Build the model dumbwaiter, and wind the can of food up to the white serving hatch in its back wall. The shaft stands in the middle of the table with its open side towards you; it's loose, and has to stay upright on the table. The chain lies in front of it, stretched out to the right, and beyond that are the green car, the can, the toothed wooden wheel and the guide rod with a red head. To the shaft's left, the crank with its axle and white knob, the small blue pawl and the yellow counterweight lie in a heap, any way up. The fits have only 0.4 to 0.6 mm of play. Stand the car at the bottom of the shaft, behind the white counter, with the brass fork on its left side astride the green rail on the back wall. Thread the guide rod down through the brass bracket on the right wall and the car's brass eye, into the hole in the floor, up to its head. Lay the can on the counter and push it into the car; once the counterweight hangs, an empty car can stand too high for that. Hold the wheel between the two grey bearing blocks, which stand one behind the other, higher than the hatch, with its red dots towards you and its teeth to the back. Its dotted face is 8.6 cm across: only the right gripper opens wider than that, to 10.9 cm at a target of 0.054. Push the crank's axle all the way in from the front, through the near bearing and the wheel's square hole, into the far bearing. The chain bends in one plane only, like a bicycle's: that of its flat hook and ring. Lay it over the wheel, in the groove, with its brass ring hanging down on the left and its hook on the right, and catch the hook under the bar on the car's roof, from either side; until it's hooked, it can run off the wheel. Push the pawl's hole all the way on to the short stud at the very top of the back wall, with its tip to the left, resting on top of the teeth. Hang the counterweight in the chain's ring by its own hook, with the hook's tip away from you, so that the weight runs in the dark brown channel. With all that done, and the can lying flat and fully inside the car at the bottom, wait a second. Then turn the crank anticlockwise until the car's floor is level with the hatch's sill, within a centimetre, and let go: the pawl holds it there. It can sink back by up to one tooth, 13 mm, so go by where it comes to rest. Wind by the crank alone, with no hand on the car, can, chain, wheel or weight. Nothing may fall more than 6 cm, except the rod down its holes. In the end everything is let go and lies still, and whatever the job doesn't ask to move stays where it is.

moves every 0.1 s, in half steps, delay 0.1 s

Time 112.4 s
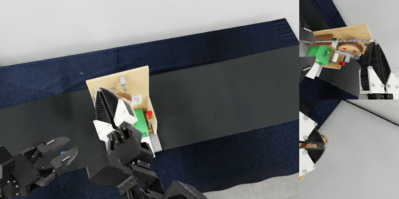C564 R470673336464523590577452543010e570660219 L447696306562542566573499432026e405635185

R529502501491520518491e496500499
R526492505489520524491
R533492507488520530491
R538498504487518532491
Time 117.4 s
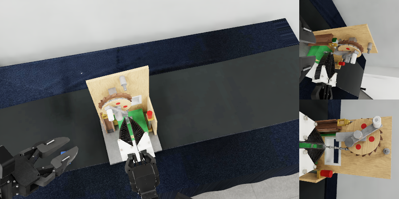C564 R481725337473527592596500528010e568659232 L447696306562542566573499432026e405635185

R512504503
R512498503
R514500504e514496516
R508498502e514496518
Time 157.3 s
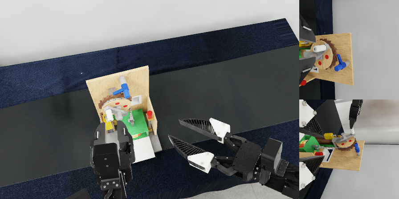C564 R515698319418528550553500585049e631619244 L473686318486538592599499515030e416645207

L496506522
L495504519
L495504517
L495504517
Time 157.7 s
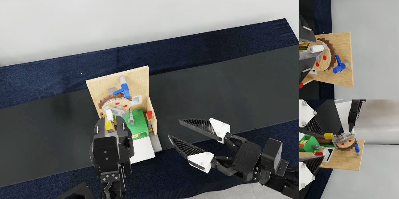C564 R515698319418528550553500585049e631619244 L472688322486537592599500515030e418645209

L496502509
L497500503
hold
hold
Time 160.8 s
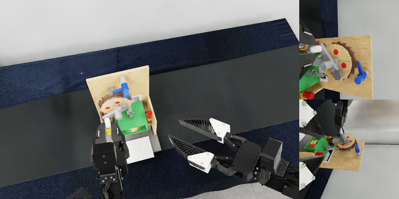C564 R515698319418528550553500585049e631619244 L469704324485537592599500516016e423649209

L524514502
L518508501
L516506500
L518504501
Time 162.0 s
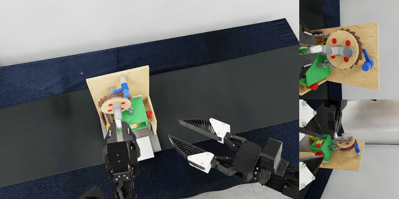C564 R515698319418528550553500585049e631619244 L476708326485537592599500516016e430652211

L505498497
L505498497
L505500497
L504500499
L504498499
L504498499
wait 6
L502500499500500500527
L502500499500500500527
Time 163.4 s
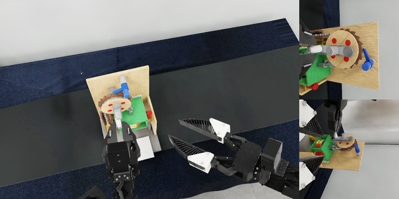C564 R515698319418528550553500585049e631619244 L476707326485538592599500516017e430652210

L502500501500500500522
L492504500499500502509
L492504500
L494504500
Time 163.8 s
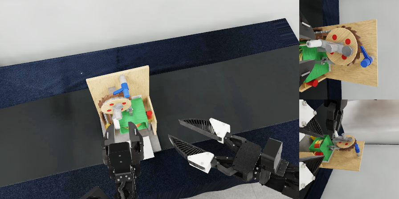C564 R515698319418528550553500585049e631619244 L477707326486537592599500515041e431652210

L496502501
hold
L501494488
L502490476
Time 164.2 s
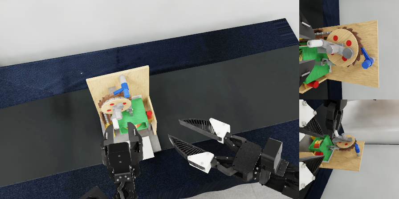C564 R515698319418528550553500585049e631619244 L477707325486537592599500515041e430652209

L509484457
L511480443
L514478438
L514478438
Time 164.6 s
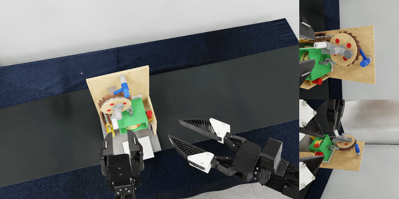C564 R515698319418528550553500585049e631619244 L478703315486537592599500515041e426651204

L513484452
L510488463
L505494481
L502500492e503502488
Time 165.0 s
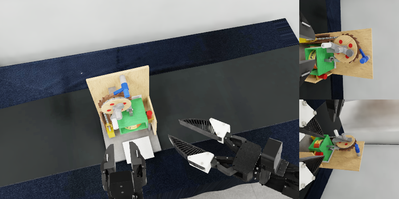C564 R515698319418528550553500585049e631619244 L480700308486537592599500515041e424650200

Le504504491
hold
hold
hold
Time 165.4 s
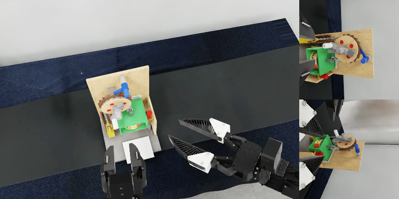C564 R515698319418528550553500585049e631619244 L479700307486537592599500515041e424650199

hold
hold
hold
hold
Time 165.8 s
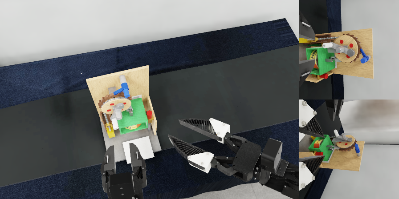C564 R515698319418528550553500585049e631619244 L479700307486537592599500515041e424650199

hold
hold
hold
hold
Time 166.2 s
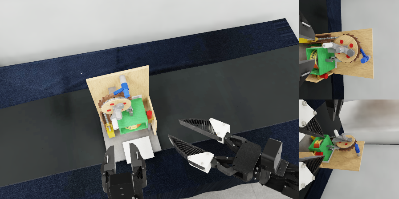C564 R515698319418528550553500585049e631619244 L479700307486537592599500515041e424650199

hold
hold
hold
hold
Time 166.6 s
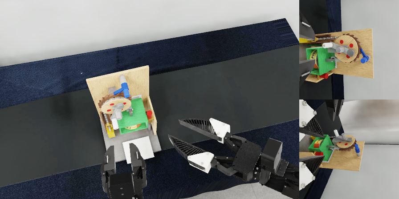C564 R515698319418528550553500585049e631619244 L479700307486537592599500515041e424650199

done
